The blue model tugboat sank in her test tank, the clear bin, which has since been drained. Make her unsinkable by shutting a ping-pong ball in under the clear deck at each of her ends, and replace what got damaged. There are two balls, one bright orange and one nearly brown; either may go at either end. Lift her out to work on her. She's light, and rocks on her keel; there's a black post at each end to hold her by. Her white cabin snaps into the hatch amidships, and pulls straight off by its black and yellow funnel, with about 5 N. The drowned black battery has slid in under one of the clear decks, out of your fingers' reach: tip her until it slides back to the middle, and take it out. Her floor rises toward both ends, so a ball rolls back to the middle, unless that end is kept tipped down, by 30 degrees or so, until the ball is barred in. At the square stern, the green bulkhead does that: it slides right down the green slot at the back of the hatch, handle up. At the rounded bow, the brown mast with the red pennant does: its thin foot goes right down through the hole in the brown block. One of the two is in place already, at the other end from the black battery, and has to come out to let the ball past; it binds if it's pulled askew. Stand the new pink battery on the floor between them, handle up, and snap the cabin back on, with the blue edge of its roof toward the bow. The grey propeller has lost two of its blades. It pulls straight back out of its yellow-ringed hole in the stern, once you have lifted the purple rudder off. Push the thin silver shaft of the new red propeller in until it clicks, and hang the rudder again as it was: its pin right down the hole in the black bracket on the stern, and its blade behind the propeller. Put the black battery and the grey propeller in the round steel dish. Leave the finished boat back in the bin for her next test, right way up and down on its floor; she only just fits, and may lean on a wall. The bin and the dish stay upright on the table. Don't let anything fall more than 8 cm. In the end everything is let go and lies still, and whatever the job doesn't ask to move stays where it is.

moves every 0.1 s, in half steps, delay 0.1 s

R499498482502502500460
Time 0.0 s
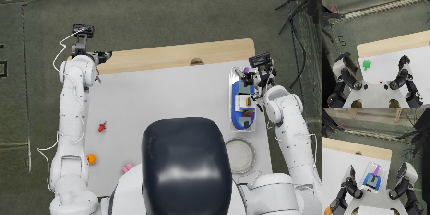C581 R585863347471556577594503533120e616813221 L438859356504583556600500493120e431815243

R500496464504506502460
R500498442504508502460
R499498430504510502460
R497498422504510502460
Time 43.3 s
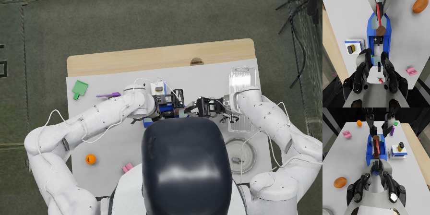C581 R525884304407536491490500600010e611809257 L502880304534594503512499401024e418796261

L507514488498502504500
L504514494
L504514498
L506514496
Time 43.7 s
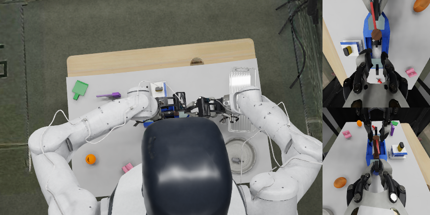C581 R525884304407536491490500600010e611809257 L504882302532595502512499401024e420798261

L506516496
L506512496
L502506498
hold
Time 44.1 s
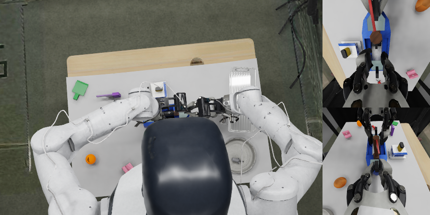C581 R525884304407536491490500600010e611809257 L504885302532595502512498401024e421798261

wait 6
L502508500
L504514500502500498500
L506526498502500496500
L508534499
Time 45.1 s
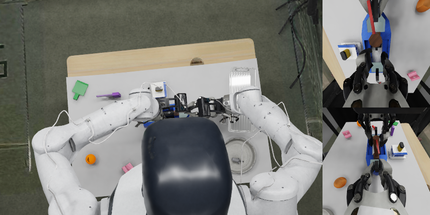C581 R525884304407536491490500600010e611809257 L505887302533594503511499401024e422799261

L504526498500498498500
L506520498
L506520500
L506520500
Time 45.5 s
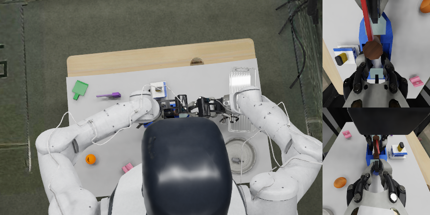C581 R525884304407536491490500600010e611809257 L507892302535594504511500401024e424801260

L504516502
L504514502
L502508500
L502508498
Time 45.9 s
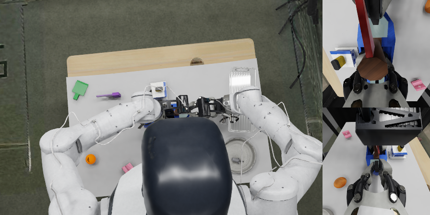C581 R525884304407536491490500600010e611809257 L508895302534594504512500401024e426802260

L504512500
L504512500
L500506500
hold
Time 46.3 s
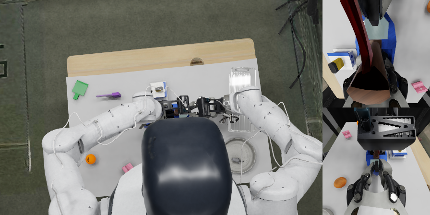C581 R525884304407536491490500600010e611809257 L508897302534594504512500401024e428803260

hold
hold
L500500500500500500476
L500500500500500500476
L500500500500500500488
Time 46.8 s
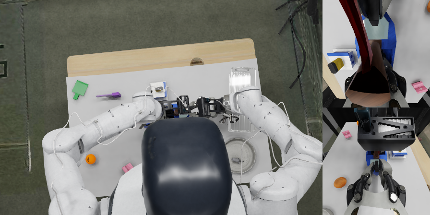C581 R525884304407536491490500600010e611809257 L508897302534594504512500401010e428803260

L500500500500500500493
L500500500500500500493
L500500500500500500493
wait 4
L498496500
L494492500
L490482499
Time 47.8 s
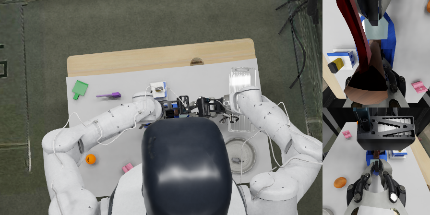C581 R525884304407536491490500600010e611809257 L508897302535594504512500401008e427802260

L488474501
L490456503500500498493
L488444503500500498493
L488428499503502486493
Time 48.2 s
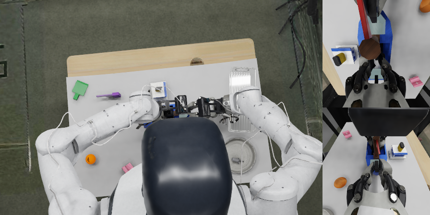C581 R525884304407536491490500600010e611809257 L506890301535594503512499401008e422800260

L488418493503502478493
L486436469503502480493
L495454450503506482493
L498472448501506488493
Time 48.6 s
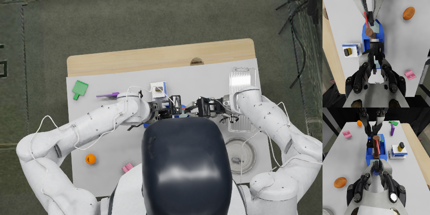C581 R525884304407536491490500600010e611809257 L504877297547588504509500400008e412796256

L515486449501506492493
L534492442501506490493
L534496448499506492493e501518478
L542504467498506494493e519524491
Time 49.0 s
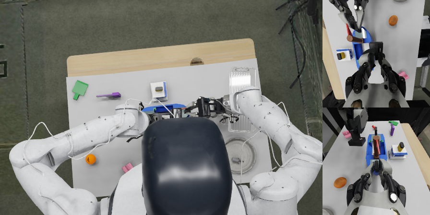C581 R525884304407536491490500600010e611809257 L508874286553585502505500400008e408797251

L562508478500504494493
L574510479500506494493
L543508485
L543508489500502496493
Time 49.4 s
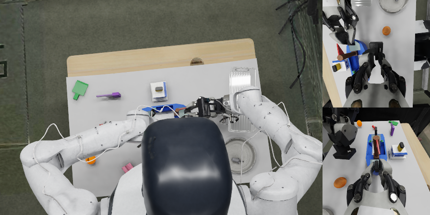C581 R525884304407536491490500600010e611809257 L519875282556583500500500400008e414802251

L557512488500502496493
L574510479498506494493
L547506487
L545510489
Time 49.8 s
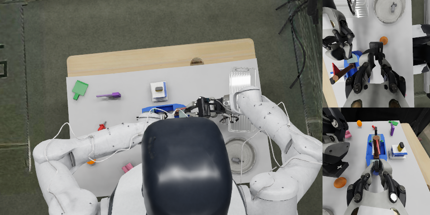C581 R525884304407536491490500600010e611809257 L530877279559581498498499400008e422806253

L559516486500502498493
L572516479500504496493
L545510487
L545512487
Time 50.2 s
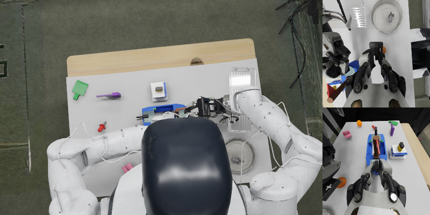C581 R525884304407536491490500600010e611809257 L541880276560580497496500400008e431809254

L557518486
L570520479e565522488
L545514487e543516489
L545514487
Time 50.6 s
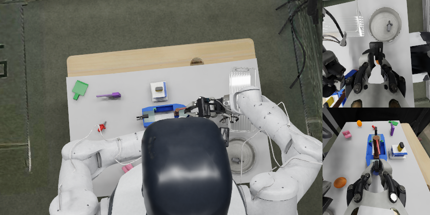C581 R525884304407536491490500600010e611809257 L551883273560580498496501400008e440812253

L557520488
L570520479
L545514485
L537518490
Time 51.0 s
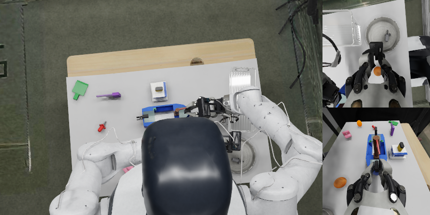C581 R525884304407536491490500600010e611809257 L563887270560580497496500400008e452813252

L535526492
L535524488
L527520492
L516520497
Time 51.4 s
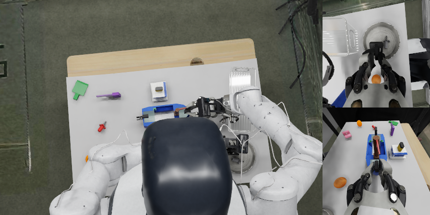C581 R525884304407536491490500600010e611809257 L569891268560580497496500400008e459814251

L506520498
L500520500
L502516500
L502514498
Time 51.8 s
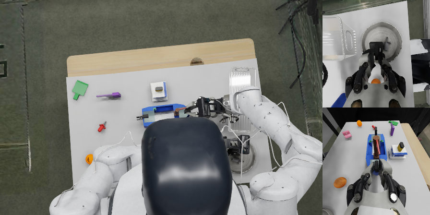C581 R525884304407536491490500600010e611809257 L571895268560580498496500400008e463814250

L502512498
L502512498
L502510500
L500506500
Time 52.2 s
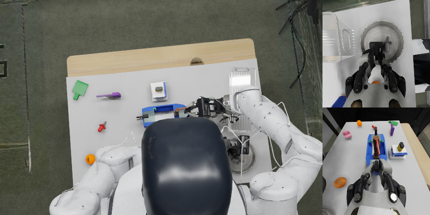C581 R525884304407536491490500600010e611809257 L571897268560580498496500400008e465813249

hold
hold
hold
L502500498500500498540
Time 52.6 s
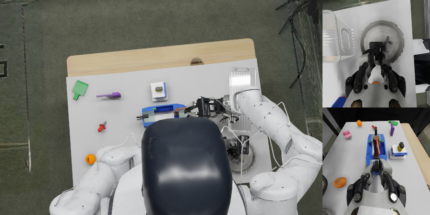C581 R525884304407536491490500600010e611809257 L571898268560580498496500400008e465813249

L502500498500500498540
L498502500500500500540
L498502502500500502528
L498502502500500500515
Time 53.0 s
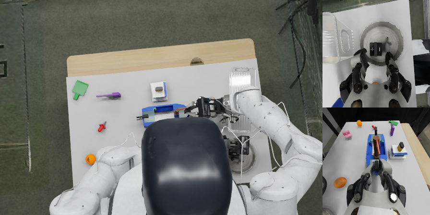C581 R525884304407536491490500600010e611809257 L572898267561579497496500400053e465814249

L498500502500500500506
hold
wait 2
L496498502
L496496502
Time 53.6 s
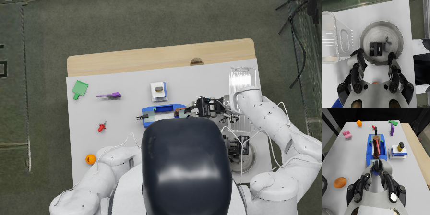C581 R525884304407536491490500600010e611809257 L571898267561579497496500400063e464814249

L486482503
L476470504
L453470507500496504500
L437476508500492506500
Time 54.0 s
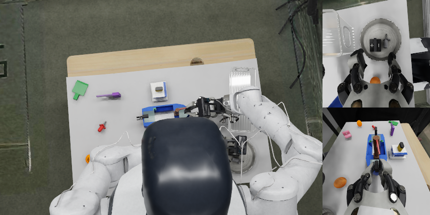C581 R525884304407536491490500600010e611809257 L567894267560580497496499400063e459814250

L451484507502494504500
L452492505502494506500
L439496506499492508500
L431502507499490508500
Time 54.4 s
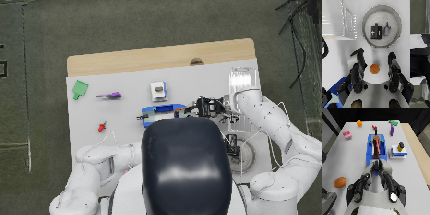C581 R525884304407536491490500600010e611809257 L556892268556583500500500400063e448815250

L454502505500492506500
L464504502500494506500
L466504502500494506500
L466506502500494504500
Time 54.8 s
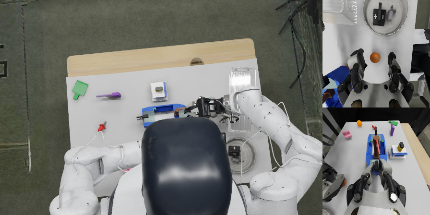C581 R525884304407536491490500600010e611809257 L546893269551586502505500400063e441814249

L476504502500496504500
L480504503
L484502503500496502500e489504489
L484502503e491504487
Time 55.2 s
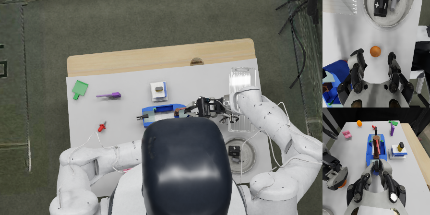C581 R525884304407536491490500600010e611809257 L540894270549587504508500400063e438814248

L490506499
L492510499500498502500
L492512501
L494510502
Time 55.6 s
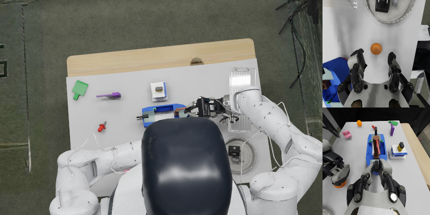C581 R525884304407536491490500600010e611809257 L538895270548588504509500400063e436815246

L496506500
hold
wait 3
L506512500
L512520501
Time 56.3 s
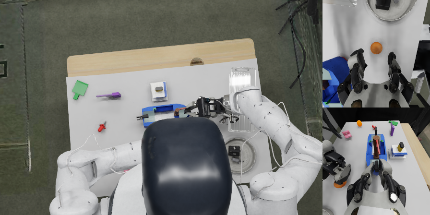C581 R525884304407536491490500600010e611809257 L538896270548588504509500400063e436815246

L512522499
L508512499
L506510498
L508510501
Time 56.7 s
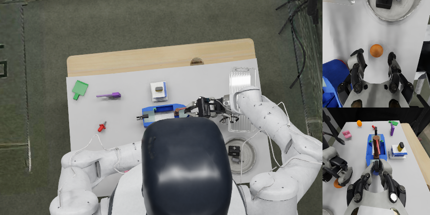C581 R525884304407536491490500600010e611809257 L539900270548588505510500400063e439816246

L508512499
L508512499
L508512499
L508510499
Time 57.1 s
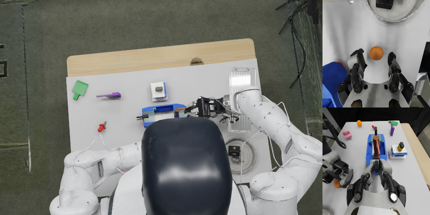C581 R525884304407536491490500600010e611809257 L541902270548588505510500400063e441816246

L504504498
L502500498
hold
hold
L502500500500500502460
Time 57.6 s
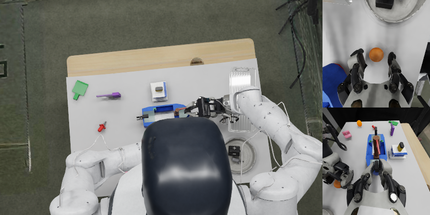C581 R525884304407536491490500600010e611809257 L541903270548588505510500400063e442816246

L502500500500500502460
L502500500500500500460
L500500502500500500463
L500500500500500500463
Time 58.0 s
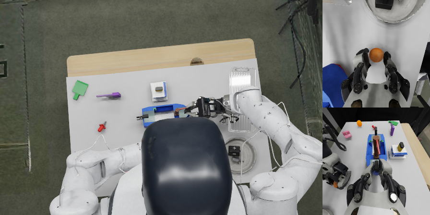C581 R525884304407536491490500600010e611809257 L542903270547588504509500400038e443816246

L500500500500500500463
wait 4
L498484502
L496468502
L478440503
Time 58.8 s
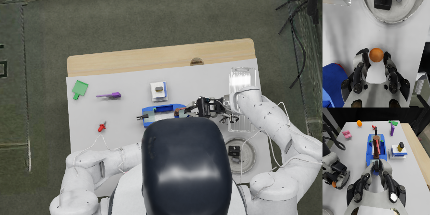C581 R525884304407536491490500600010e611809257 L541901269547588504509500400038e441816246

L462418501
L441414506
L429416507
L426444523502498500490
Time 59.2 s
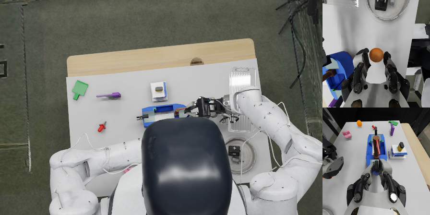C581 R525884304407536491490500600010e611809257 L532886269547588504509499400038e429813246

L437468536
L443482542
L447488549
L448494555
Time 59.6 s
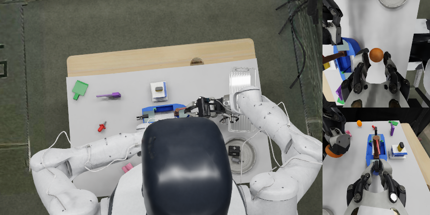C581 R525884304407536491490500600010e611809257 L519880275547588504510499400038e418807246

L446500558e474484498
L461500543500496500490e484490497
L473504546
L478510559
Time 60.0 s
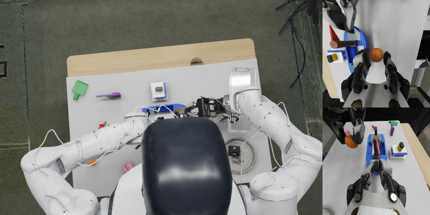C581 R525884304407536491490500600010e611809257 L511880284547588504510499401038e413804247

L475510576
L487504549
L496514536
L502524532
